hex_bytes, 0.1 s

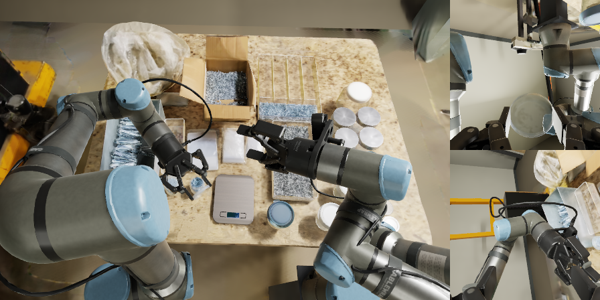R 46 573 312, -84 33 43, 29 95 -15, 88. L -60 741 253, 62 15 -77, 78 -4 62, 54. Camera 1003, 1 89 45, 100 -1 0

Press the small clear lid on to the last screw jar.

8008008008008008000008E77CA85F88D9257F0D6F
